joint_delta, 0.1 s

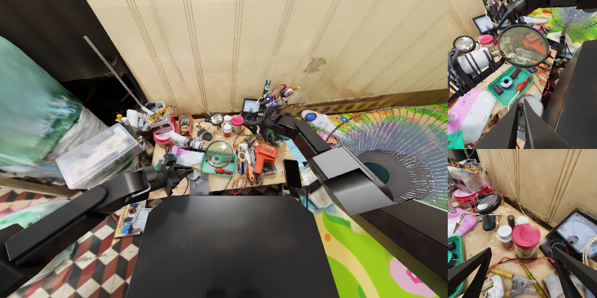R joints -30 21 28 -62 -25 38 14, 665 -109 168, 58 71 -40, 78 -62 2, 85. L joints -11 -53 -28 122 34 -14 -23, 374 148 220, 48 -70 -53, -83 -55 -1, 7. Torso joints 327. Base. Camera 217 23 646, 50 0 -87, 0 -100 0

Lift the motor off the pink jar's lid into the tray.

R509507494475493500506501 L508535473408452461571493 B500500500
